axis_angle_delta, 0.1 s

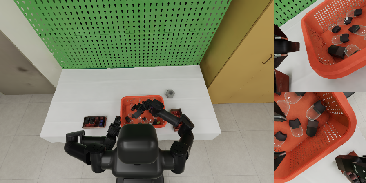R 448 37 178, 12 50 -86, 56 68 47, 53. L 355 199 192, 70 8 -71, -65 49 -58, 22. Camera -89 -21 1403, 53 3 -85, 1 -100 -2

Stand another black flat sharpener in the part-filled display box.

right position: 0.7 -2.8 -1.1; rotation: -0.32 0.10 -0.94 7.9; gripper: 5.4
left position: 0.6 3.5 0.8; rotation: -0.33 0.73 0.60 7.3; gripper: 0.0
